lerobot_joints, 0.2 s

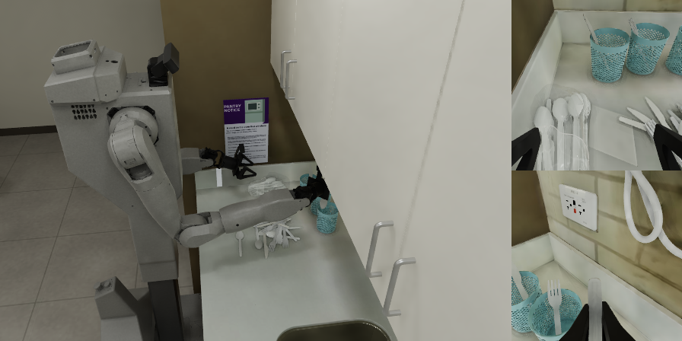R joints -17 2 5 85 10 -22 42, 729 -20 243, 69 68 -23, 70 -71 -1, 10. L joints -30 3 2 -125 3 27 1, 449 233 171, 93 -2 -37, -2 -100 1, 89. Camera 201 -1470 1340, 13 82 -56, 99 -15 0
{"right_j1.pos": -16.7, "right_j2.pos": 2.4, "right_j3.pos": 5.2, "right_j4.pos": 84.5, "right_j5.pos": 10.3, "right_j6.pos": -21.7, "right_j7.pos": 42.2, "right_grip.pos": 11, "left_j1.pos": -30.3, "left_j2.pos": 2.6, "left_j3.pos": 2.0, "left_j4.pos": -125.2, "left_j5.pos": 3.4, "left_j6.pos": 26.8, "left_j7.pos": 0.7, "left_grip.pos": 99}

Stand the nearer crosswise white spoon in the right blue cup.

{"right_j1.pos": -20.1, "right_j2.pos": 2.1, "right_j3.pos": 6.8, "right_j4.pos": 78.8, "right_j5.pos": 8.7, "right_j6.pos": -19.7, "right_j7.pos": 39.4, "right_grip.pos": 4, "left_j1.pos": -30.1, "left_j2.pos": 2.7, "left_j3.pos": 2.2, "left_j4.pos": -125.4, "left_j5.pos": 3.5, "left_j6.pos": 27.1, "left_j7.pos": 0.7, "left_grip.pos": 99}
